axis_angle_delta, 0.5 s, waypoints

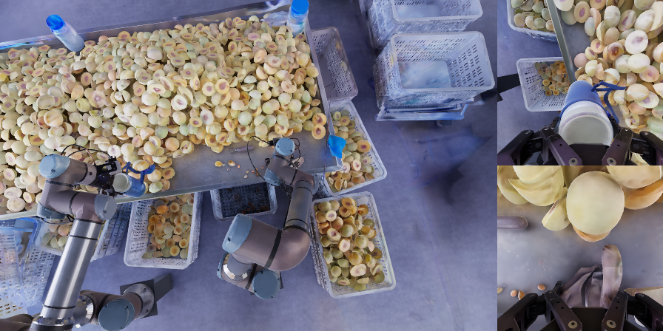R 525 -487 20, 0 1 -100, 0 -100 -1, 75. L 510 200 281, -8 -24 -97, 95 -30 0, 83. Camera 248 -282 1354, 21 -4 -98, -19 -98 0

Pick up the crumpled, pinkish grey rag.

right position: 0.0 0.3 6.1; rotation: -0.06 -0.10 0.99 2.0; gripper: 7.4
left position: 0.0 0.0 0.0; rotation: 0.99 -0.14 0.00 0.1; gripper: 4.3
